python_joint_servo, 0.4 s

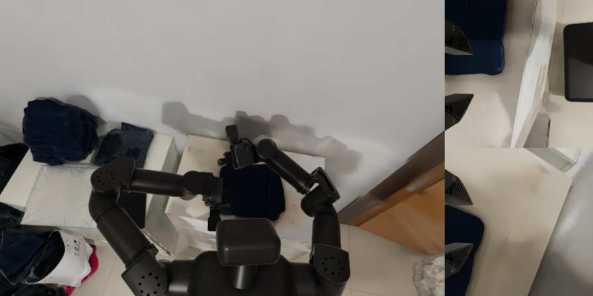R joints -67 -16 60 -81 -131 52 -77, 512 44 117, 31 20 -93, 29 -95 -11, 50. L joints -110 44 -116 -135 -12 1 -72, 312 81 114, 14 -1 -99, 1 100 -1, 51. Camera -47 45 1243, 49 2 -87, 3 -100 0
right.servo_j([-1.175, -0.286, 1.045, -1.414, -2.295, 0.914, -1.352])
right.gripper.move(0.050)
left.servo_j([-1.913, 0.767, -2.027, -2.359, -0.209, 0.025, -1.250])
left.gripper.move(0.051)

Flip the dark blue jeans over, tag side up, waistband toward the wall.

right.servo_j([-1.202, -0.100, 1.103, -1.250, -2.397, 0.597, -1.556])
right.gripper.move(0.052)
left.gripper.move(0.052)
